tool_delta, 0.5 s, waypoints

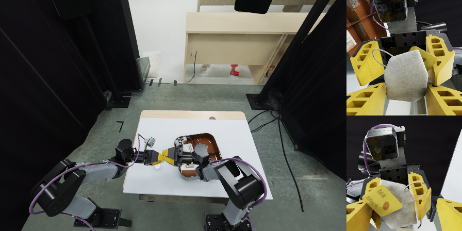R -52 695 304, -100 1 10, 2 99 10, 69. L -66 688 287, 99 10 -4, 9 -98 -20, 41. Camera 870, -1 78 63, 100 2 0

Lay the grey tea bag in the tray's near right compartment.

R508488505503502496484 L500500500500500500496
